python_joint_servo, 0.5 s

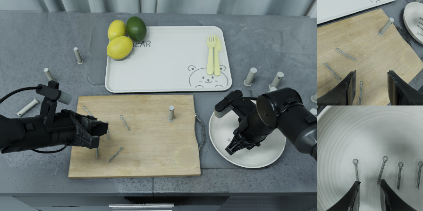R joints 20 92 -67 -1 61 -23, 309 -190 38, 14 3 -99, 67 -74 7, 20. L joints -1 67 -53 -49 55 43, 279 153 153, 44 -61 -66, -52 -77 37, 31. Camera 5 11 705, 51 2 -86, 3 -100 -1
right.servo_j([0.354, 1.608, -1.174, -0.009, 1.062, -0.410])
right.gripper.move(0.020)
left.servo_j([-0.022, 1.174, -0.926, -0.852, 0.967, 0.747])
left.gripper.move(0.031)

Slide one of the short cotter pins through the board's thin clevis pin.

right.servo_j([0.366, 1.615, -1.212, 0.000, 1.165, -0.452])
left.servo_j([0.012, 1.121, -0.847, -0.811, 0.874, 1.063])
left.gripper.move(0.032)
